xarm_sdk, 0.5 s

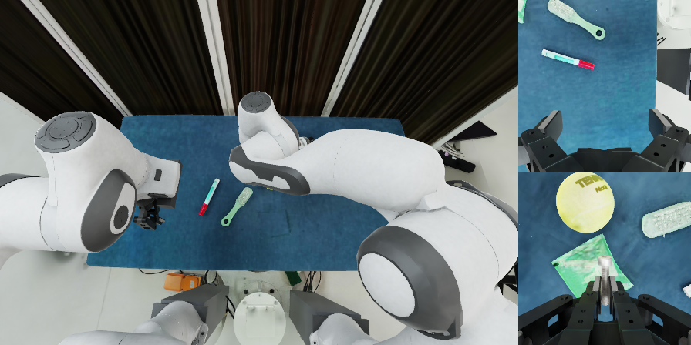R 538 57 92, -1 4 -100, -66 75 4, 8. L 321 255 302, -3 -1 -100, -100 -2 3, 85. Camera 193 13 894, 35 3 -94, 7 -100 0
right.set_servo_cartesian([538.4, 57.3, 92.4, 178.0, 0.9, -138.8])
right.set_gripper_position(76)
left.set_servo_cartesian([321.2, 254.5, 302.3, 178.4, -0.4, -89.0])
left.set_gripper_position(850)

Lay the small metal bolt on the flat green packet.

right.set_servo_cartesian([559.1, 62.8, 32.5, 179.9, 0.0, -138.0])
right.set_gripper_position(2)
